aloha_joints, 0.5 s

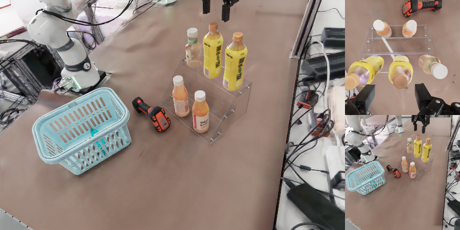R joints 6 26 -1 -63 1 90 123, 684 65 402, 0 0 -100, -89 46 0, 64. Camera 867 -620 748, -34 56 -76, 91 39 -12
[0.110, 0.461, -0.021, -1.104, 0.011, 1.567, 2.153, 1.00]

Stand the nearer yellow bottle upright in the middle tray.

[0.113, 0.418, -0.015, -1.212, 0.007, 1.631, 2.162, 1.00]
